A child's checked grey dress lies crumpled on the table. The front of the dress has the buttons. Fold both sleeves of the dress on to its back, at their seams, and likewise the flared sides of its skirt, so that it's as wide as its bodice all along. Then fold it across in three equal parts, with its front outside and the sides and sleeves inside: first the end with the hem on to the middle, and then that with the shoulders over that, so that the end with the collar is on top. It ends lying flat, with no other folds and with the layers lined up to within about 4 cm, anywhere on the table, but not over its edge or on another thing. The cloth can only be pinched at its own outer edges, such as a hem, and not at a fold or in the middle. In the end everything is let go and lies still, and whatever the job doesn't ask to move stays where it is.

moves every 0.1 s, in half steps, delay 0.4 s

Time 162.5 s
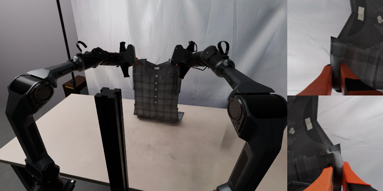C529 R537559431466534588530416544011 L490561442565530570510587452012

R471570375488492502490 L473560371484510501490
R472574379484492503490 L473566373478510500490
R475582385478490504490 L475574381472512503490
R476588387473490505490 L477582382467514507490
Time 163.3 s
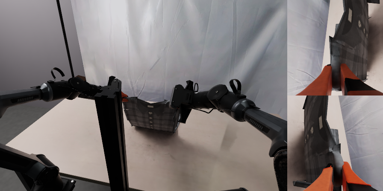C529 R528590389457553573525430567011 L479591400569552550497572430012

R476592397468488504490 L480582396469512508490
R476590399468488504490 L482582398471510506490
R475586403470488504490 L485580401473510505490
R474584407473490505490 L488576407474510505490
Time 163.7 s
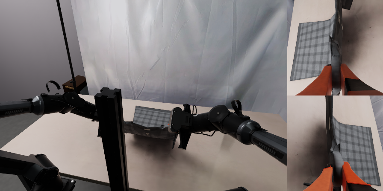C529 R524608370451566557521446581011 L475609381567567531485554417012

R470574418478492504490 L496564419480508504490
R468566429484494503490 L502558426486506503490
R471554445484498503490 L506548440484502501490
R475548454483500505490 L506544450482498502490
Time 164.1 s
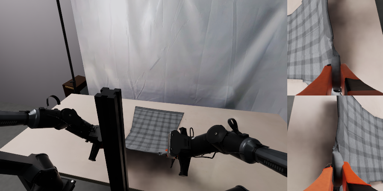C529 R521625352447575539514462592011 L470626363563577513474537411012

R481538467481502506490 L510528466482498500490
R487528474485500505490 L509516476485498499490
R491514485491500504490 L507508484489498498490
R497514484490500500490 L501506485492498500490
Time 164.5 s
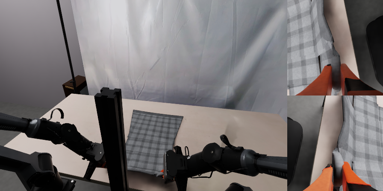C529 R516636340445578529509471595011 L469638350560580503468527409012

R501514484489500498490 L498506488492500502490
R503512483491500498490 L496508489493500504490
R503512485490502500490 L496506489492500502490
R503512485490502500490 L496506489492498502490
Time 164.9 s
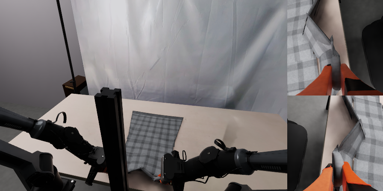C529 R513639338443578527511475596011 L471640347561579500469524408012

R503512483490500500490 L494506489492498502490
R503512483489500498490 L494506491492498502490
R503512483492500500490 L494506491493498504490
R503512483492500500490 L495506493
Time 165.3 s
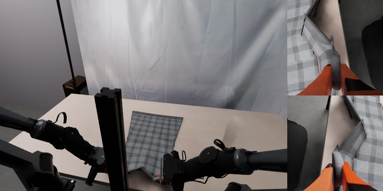C529 R513639338443578527510475596011 L471640347561579500469524408012

R503512485491500498490 L495506493
R505512485491500498490 L495506493
R506512487491500498490 L495506493
R506512487492500500490 L495506493
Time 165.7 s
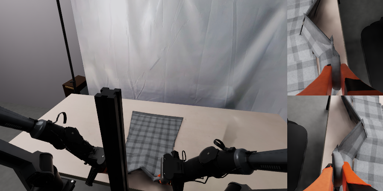C529 R513639338443578527511475596011 L471640347562579499470523407012

R503512485492500500490 L495506493
R503512485492500500490 L495506493
R503512483492500500490 L495506493
R503512485491500498490 L495506493
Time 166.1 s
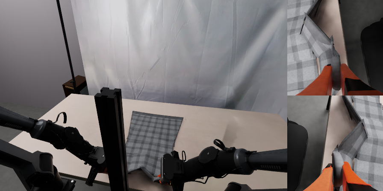C529 R513639338443578526510475596011 L471640347561579499471522407012

R505512485491500498514 L495506493498502502514
R505512485491500498500 L495506493
R504510487492500500496 L497504494
R496496499498498502490 L509490504503502495492
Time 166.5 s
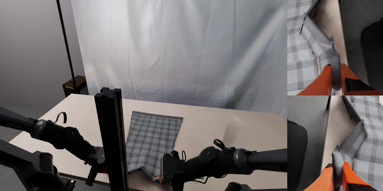C529 R513639338443578526511475596011 L471640347561579499471522407012

R494492503 L512486508505502493491
R495492507 L512486508505502495495
R496492509 L512488508
R496492509 L509488506
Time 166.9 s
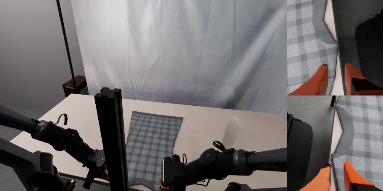C529 R514642335444580522510480597015 L469643345558582496469517406022

R495492507 L505492505
R497490505502502502516 L501490504502498498515
R500490502502502502516 L496486503502498498515
R508476498500500498508 L485468509498492502508
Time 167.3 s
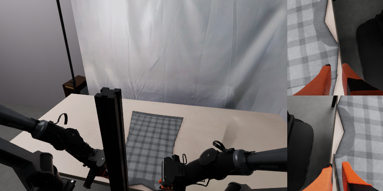C529 R514642335444580522510480598013 L470642345559581496468519407016

R511462496499498496500 L476450513495488505500
R508484511490496467507 L451446542489460514500
R503516526478496441507 L431452564480436524500
R498536541475496423510 L420468581475418529500
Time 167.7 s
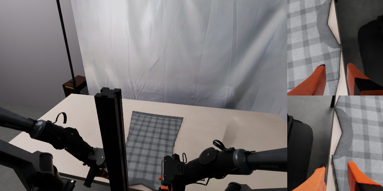C529 R514641336444580522511480597028 L470640346560580498470520407030

R499544545474496418507 L417484586476414531500
R501538535478496429506 L417496586475414529500
R505530526483496444500 L419502585477414529500
R507518513491498467500 L419516585475414529500
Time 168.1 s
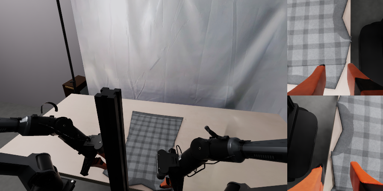C529 R514638338459590514504487599037 L463631353554584505491512401030

R505508505499498484500 L419528585475412529500
R502504502501498494500 L432536570480428524500
L448540555485444517500
L470528532492468510500
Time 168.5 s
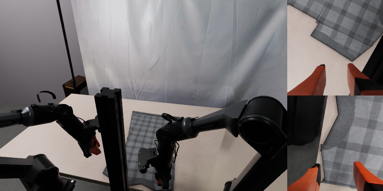C529 R513644343496600499499501600044 L450629367534593516538501408030

L488512521499486504500
L496504513
L500502510
L500502508
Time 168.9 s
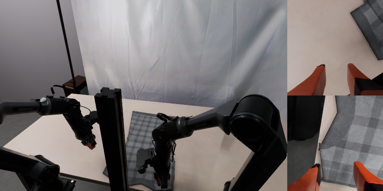C529 R514645344500600498499502600044 L439635377515598513571498429030

L500502508
L499502506
L501502504
hold
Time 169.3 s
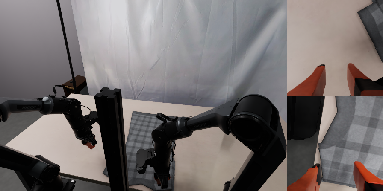C529 R514645344500600499498501600044 L439635378513598512573499432030

hold
hold
hold
R502508489500500500485
